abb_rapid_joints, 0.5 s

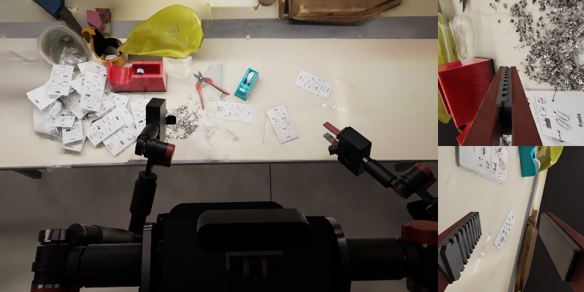R joints 111 -23 -132 -112 51 17 -77, 397 -325 109, 77 48 -43, 36 23 90, 48. L joints -88 -112 121 -116 31 82 80, 489 225 82, 66 -8 -75, -74 9 -66, 0. Camera 17 50 1187, 30 -1 -95, -2 -100 0
T_ROB_R: MoveAbsJ [110.9,-22.9,-131.5,-111.8,50.9,17.4,-77.0], vmax, fine, tool0;
T_ROB_R: g_MoveTo 47.5;
T_ROB_L: MoveAbsJ [-87.8,-111.8,120.9,-115.8,31.4,82.1,80.2], vmax, fine, tool0;
T_ROB_L: g_MoveTo 0.0;

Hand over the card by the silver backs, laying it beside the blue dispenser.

T_ROB_R: g_MoveTo 48.0;
T_ROB_L: MoveAbsJ [-93.7,-109.5,112.6,-113.3,29.2,85.7,76.3], vmax, fine, tool0;
